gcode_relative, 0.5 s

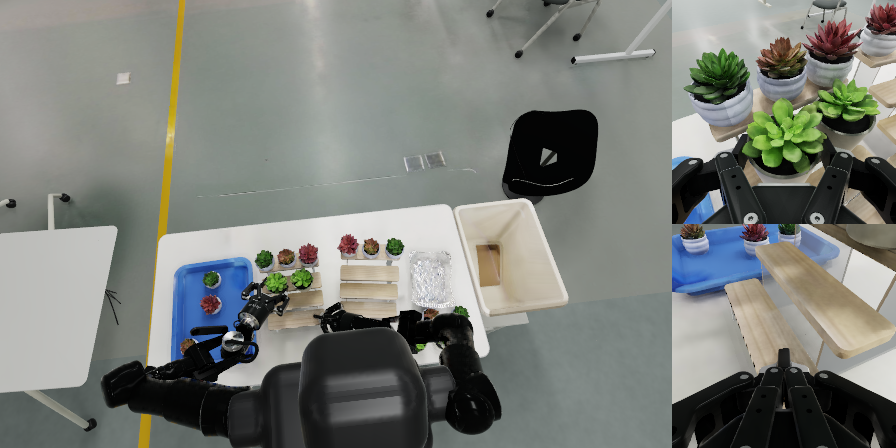R 263 77 68, 30 82 -49, 94 -34 1, 0. L 349 198 198, 78 -38 -50, -43 -90 0, 70. Camera 24 4 1356, 41 0 -91, -4 -100 -1

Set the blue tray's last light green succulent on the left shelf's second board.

T2 G91 G1 X1.0 Y-0.5 Z-3.9 A0.0 B0.0 C0.0 S59.9
